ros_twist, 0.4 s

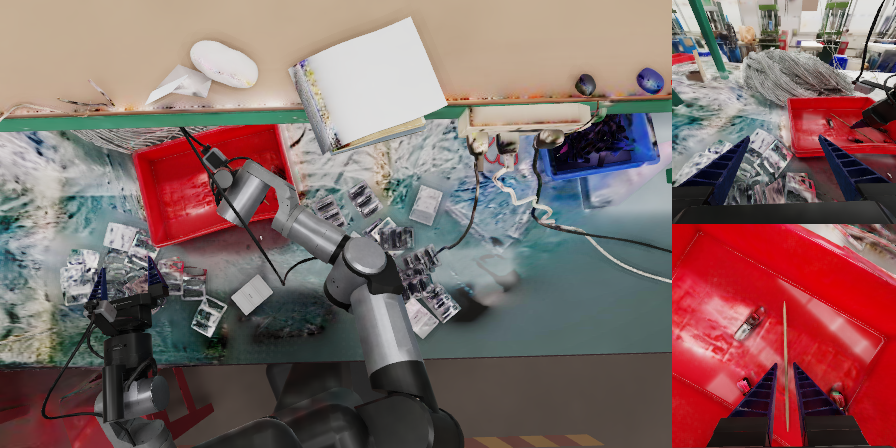R 554 -66 19, 39 17 -91, 41 -91 0, 25. L 438 218 165, 95 -15 -27, -15 -99 2, 103. Camera 279 -217 1071, 7 -3 -100, -39 -92 0

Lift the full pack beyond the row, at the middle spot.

right_twist: {linear: {x: -0.007, y: -0.011, z: 0.129}, angular: {x: 0.00, y: 0.00, z: 0.00}}
right_gripper: {position: 0.026}
left_twist: {linear: {x: 0.000, y: 0.000, z: 0.000}, angular: {x: 0.00, y: 0.00, z: 0.00}}
left_gripper: {position: 0.103}
